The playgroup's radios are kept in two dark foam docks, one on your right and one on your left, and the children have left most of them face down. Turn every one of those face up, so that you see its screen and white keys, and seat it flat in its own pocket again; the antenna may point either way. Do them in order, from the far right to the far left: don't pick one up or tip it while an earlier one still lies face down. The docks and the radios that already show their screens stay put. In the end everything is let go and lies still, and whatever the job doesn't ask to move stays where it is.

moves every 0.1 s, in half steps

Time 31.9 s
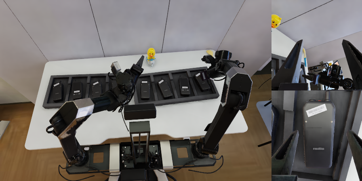C560 R595707392488590542597500526073 L501649378535500594537408486061

R489538511 L533532490496502498500
R491536515 L543534487495502492500
R491532515 L557542482495506492500
R491530509 L559546482494506494500
R492516505498500500460 L557544482494504494500
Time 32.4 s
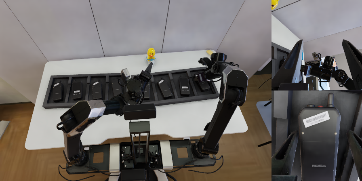C560 R594714395489590541596500526065 L513657374538501593529405489061

R494506502500498500460 L557542482495504492500
R496502502500498500460 L557540482495504492500
R496502502500500502460 L557542484494504494500
R494478502500502502460 L557542482495506492500
R494456500500506500460 L557542482497504492500
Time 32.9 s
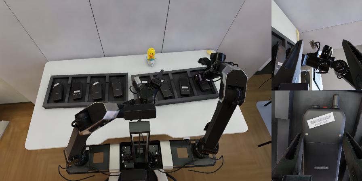C560 R594714394489591539597501525054 L526666369541501591520402492061

R484442497502518500490 L555542483497504492500
R474436496506530498490 L557544482495504492500
R462440492506530498490 L557544484494504494500
R457448485504530500490 L557542482494506494500
R455452483504530500490 L555542481495504492500
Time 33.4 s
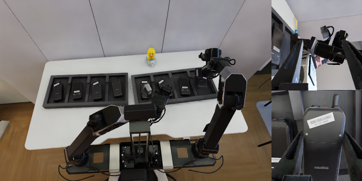C560 R588703391501591540600501495054 L540674365545501589512401496061

R455454483504530498490 L555542481497504492500
R453454485504530498490 L557542482497504492500
R455456485504526500490 L553542485495504492500
R468468492504514500490 L535530490
R472470492504514500490 L527526492498502500500
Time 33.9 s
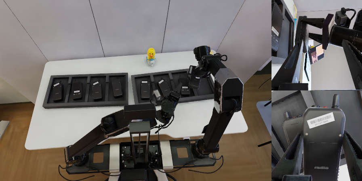C560 R580695387512591539596500471054 L551682361548500588504400498061

R473472488504520500490 L524522494498500498500
R469472490504516500490 L525520492498502496500
R476478494502508500490 L516518495
R482480497502508500490 L510512499
R484484495502510500490 L508506499
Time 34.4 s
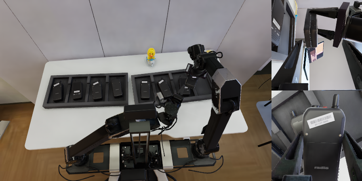C560 R576691385517591538591500457054 L555685359549500587502400499061

R482484495502508500490 L508506497498500498500
R482486495502508500490 L508510497
R482486497502508500490 L508510499
R482486497502506500490 L506508498
R486488497502504500490 L504506500
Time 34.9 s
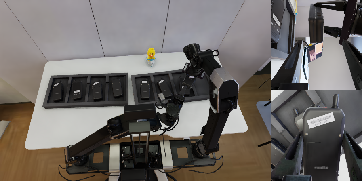C560 R573689384520591536587500450054 L557686359549500587500400500061

R490490499 L502504500
R494494500
R496496500
R496496500
R496496500
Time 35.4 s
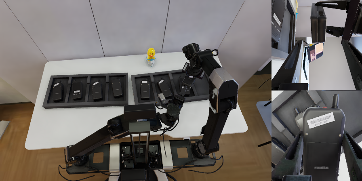C560 R573689384521591536587500450054 L557686359549500587501400500061

R496496500
R498496500
hold
hold
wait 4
L513502521
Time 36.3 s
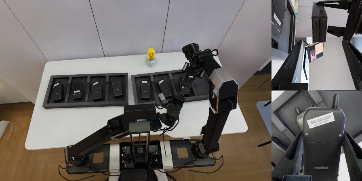C560 R572688384521591536587500450054 L558686359549500587501400500061

L524502540
L525504550
L521506553
L515506541
L512504529
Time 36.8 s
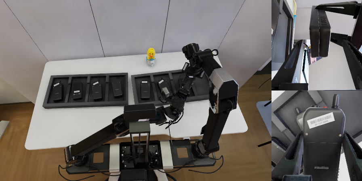C560 R572688384521591536587500450054 L563686368549500587501400500061

L507504516500502500460
L503502510500500498460
L499500508500500500460
L498500506500500500472
R498502500500500500529 L498484506505500508474
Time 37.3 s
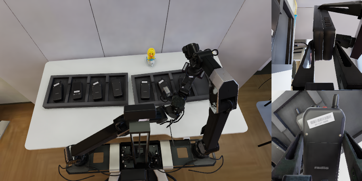C560 R573688384521591537587500450057 L564687369549501587503400500027

R498502500500500500529 L498470506509500517474
R498502500500500500523 L498470504529500548474
R500504500498500500505 L498468502547502573490
L498474502553502582490
L498476502555502586490
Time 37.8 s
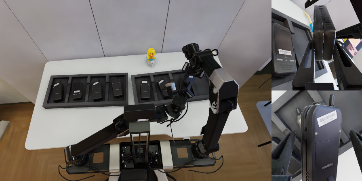C560 R572688384521591537587501450081 L564687369549503587561427468027

L498478502555502586490
L498478502557502586490
L498478502557502588490
L498482502555500588490
L500484502555500588490
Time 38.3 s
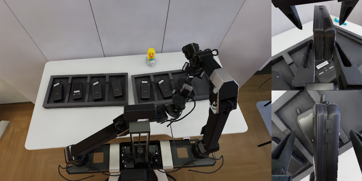C560 R572688384521591537587501450081 L564686370549502587585521452027

L500482500555502588490
L500484500554502590490
L498486500554500590490
L498484500553500588490
L500484500553502586490
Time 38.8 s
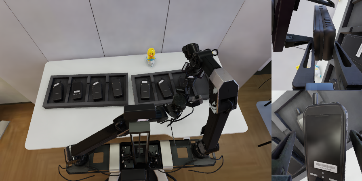C560 R572688384521591537587501450081 L564686370549502587527595482027

R500500500500500500460 L500482500540502565490
R500500500500500500460 L498482500529500544490
R500500500500500500460 L498480500517500519490
R498498500502500500460 L502482498506502502490
R500502496500500500460 L502486496
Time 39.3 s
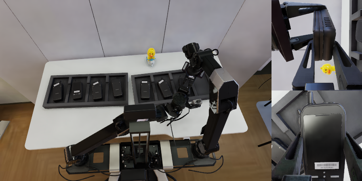C560 R572687384520590538586502450054 L563686371548502588499600498027

R500502496498500500460 L502486496
L500498494502502500534
L501512492502502500534
R516506507500492500490 L480512473500500498527
R533506520504484500490 L461514451500500500508
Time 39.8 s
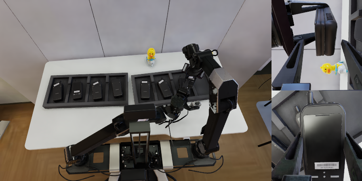C560 R573690384519591536589499455054 L561687368549500587500600500059

R535502516504492500490 L469504458
R535504514506488502490 L458492463500498500500
R537510518506478502490 L442492466
R545512517504482502490 L438498466500496500500
R543518515504482502490 L438496466500496500500
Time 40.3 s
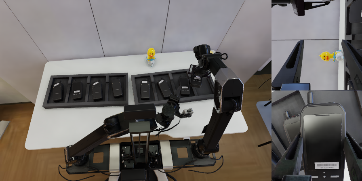C560 R581694387512591539596500472054 L549687359547500588500600500059

R541522519506478500490 L432496470500496500500
R539522515504480500490 L434496474498496500500
R537524514504480502490 L431496478498496500500
R535530516504478502490 L429496477500496500500
R535532514502482500490 L431498480500494500500
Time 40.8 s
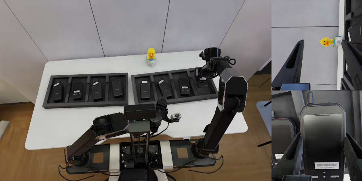C560 R589701390502591542600500494054 L533687353544500590499600500059

R529534512502482500490 L437500482
R523532512502482500490 L443498486500496500500
R519526509502486500490 L451498489
R515520509504488502490 L458498491
R511510509504494502490 L472500494
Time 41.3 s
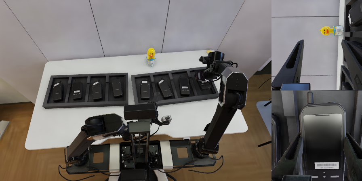C560 R592709391495591540600501510054 L522687350542500591499600500059

R512510507504498500490 L478500497
R509512509 L480502497498498500500
R510512507504498500490 L480502497
R508510506 L482502499
R508510506 L482502499500498498500
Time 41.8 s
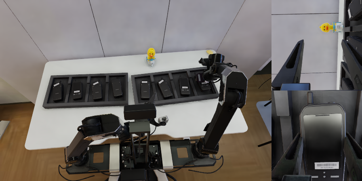C560 R593713392494591540599501512054 L518687349541500591499600500059

R508508506504498500490 L482502499
R508506506 L484502499
R508502506502500500517 L490502499
R505500508504502500517 L494500500
R506498506504502500514 L496502502
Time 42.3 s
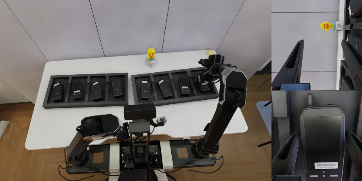C560 R593715392494591541599501514069 L516687349541500591500600500059

R506498504 L496502502
R506496502 L496502502
R506496504 L496502500
R506496504
R504498502
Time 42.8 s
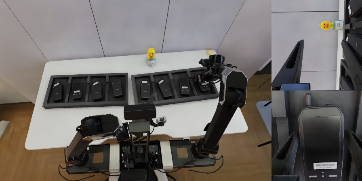C560 R594715392494591542599501513070 L516687349541500591500600500059

hold
hold
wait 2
R500472500
R500444500
R472422494502498500500
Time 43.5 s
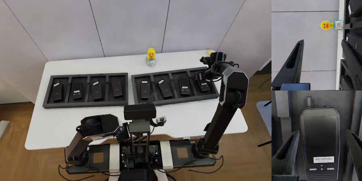C560 R594709392494591541599501513070 L516687349541500591500600500059

R447414489506494500500
R425436483506490498500
R423462481504492498500
R423478477502492500500
R453490483500494500500
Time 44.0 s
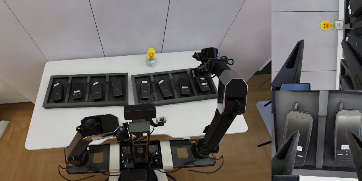C560 R578697389491589545598501517070 L516687349541500591500600500059

R453492483502494500500
R439492480502496500500
R421490477504490498500
R449492487502492498500
R451494485502494500500
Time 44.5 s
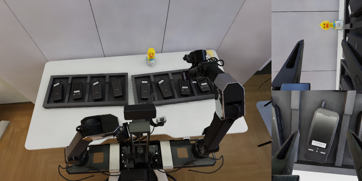C560 R565695385489588546598501521070 L516687349541500591500600500059

R439496482502496500500
R419494477504490500500
R449494485504492500500
R451496485502494500500
R447498485502496498500
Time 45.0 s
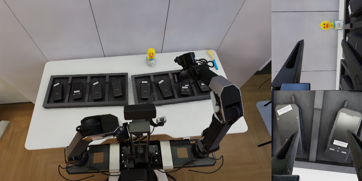C560 R552694381488587547597501523070 L516687349541500591500600500059

R437498482504492498500
R449498485504494500500
R469498490
R477500490
R476498492502498500500
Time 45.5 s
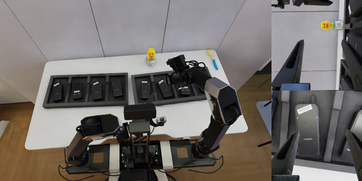C560 R543694379486586549597501526070 L516687349541500591500600500059

R472500492
R478500493500496498500
R480500493
R482500495
R482504493500498498500
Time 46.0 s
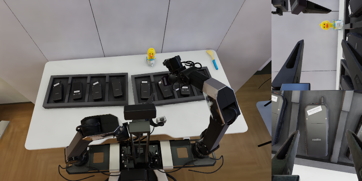C560 R539693378485586550596501528070 L516687349541500591500600500059

R482504493
R486502493
R492504495
hold
hold
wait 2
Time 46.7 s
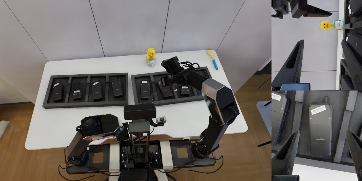C560 R537693377485586550596501528070 L516687349541500591500600500059

hold
hold
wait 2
R500526506494498500500
R499554512490496497500
R499574518486498495500
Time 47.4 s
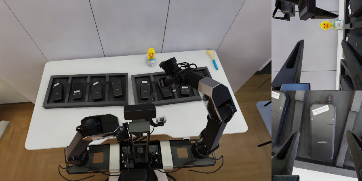C560 R536700378485588546595501530070 L516687349541500591500600500059

R501578520484498495500
R501550514490498497500
R501540514
R497538518
R499534516
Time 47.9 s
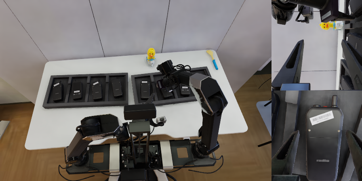C560 R535712382486590541595500531070 L516687349541500591500600500059

R503530510
R504514506498500500460
R502504504500500502460
R502502502500502502460
R502500502500502502460
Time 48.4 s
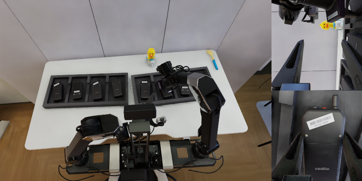C560 R535715383487591540595500531054 L516687349541500591500600500059

R502478502500506500460
R500456502500512500460
R496444502502524500490
R488438499506532502490
R483440491504532502490
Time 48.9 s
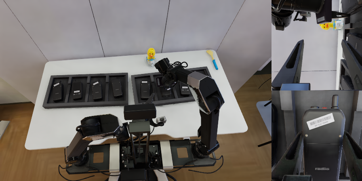C560 R535707382496591540600500510054 L516687349541500591500600500059

R481442489504534502490
R479444489504534502490
R477448486502532500490
R479452485502532500490
R477452484502534500490
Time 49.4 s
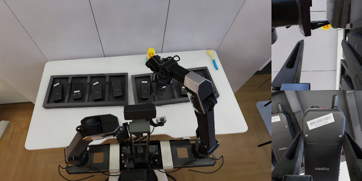C560 R531695378510591540597500476054 L516687349541500591500600500059

R477452484502534500490
R477452486504532502490
R484470495502516502490
R492486501
R500494502
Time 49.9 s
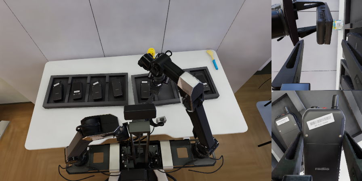C560 R528689376517591538591500459054 L516687349541500591500600500059

R502494500
R502494500
R502496500
hold
hold
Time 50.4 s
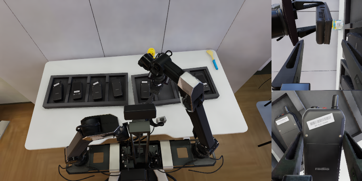C560 R528688376517591538591500459054 L516687349541500591500600500059

hold
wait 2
L509500523
L519500543
L521502551
L521506549
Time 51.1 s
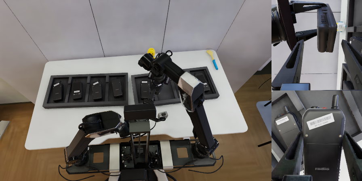C560 R528688375517591538591500459054 L518686356541500591501600500059

L516506537
L512504527
L507504514500498502460
L505504508500498502460
L504504504500500502460
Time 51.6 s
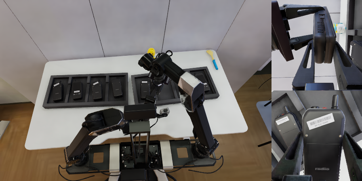C560 R528688375517591538591500459054 L520687360540501592499600499027

L502498504500500500473
R500500500500500500529 L502486504497500490474
R500500500500500500529 L502474504493500482474
R498500500500500500523 L500474502477500446490
R498502500500500500505 L500476502466500412490
